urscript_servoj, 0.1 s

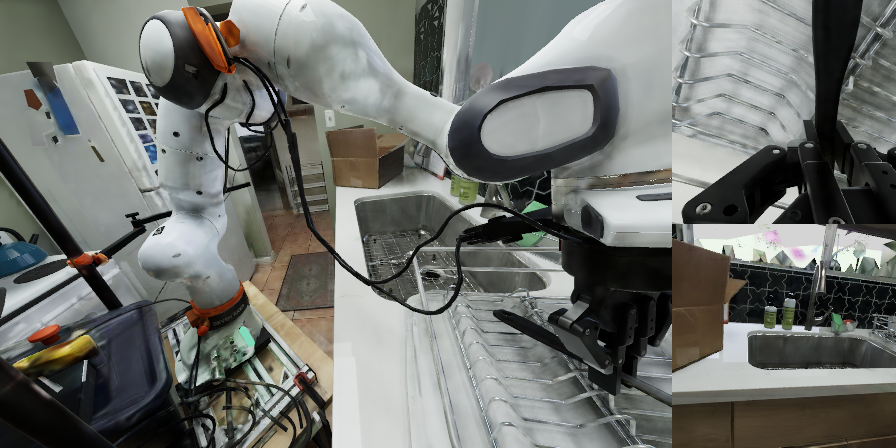R joints -34 21 -37 -102 0 129 54, 233 -640 347, -14 -23 -96, 85 -52 0, 17. Camera -50 -553 627, 59 68 -43, 70 -70 -13
servoj([-0.5898, 0.3702, -0.6389, -1.7731, -0.0060, 2.2492, 0.9419])
rq_move(206)

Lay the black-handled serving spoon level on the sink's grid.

servoj([-0.6890, 0.3557, -0.5955, -1.5079, 0.1747, 1.8378, 0.8447])
rq_move(254)
